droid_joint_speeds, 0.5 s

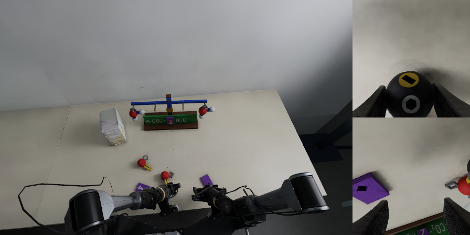R joints 89 67 -6 -77 32 -27, 117 -134 71, 53 37 -77, -16 93 33, 60. L joints -72 99 -35 44 13 51, 136 19 31, 31 -28 -91, -20 92 -35, 49. Camera -87 -25 983, 56 -3 -83, -9 -100 -3

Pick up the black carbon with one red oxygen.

[-0.18, -0.02, -0.20, 0.20, 0.03, -0.07, 0.66, 0.01, -0.21, 0.00, -0.37, 0.23, 0.48, 0.94]
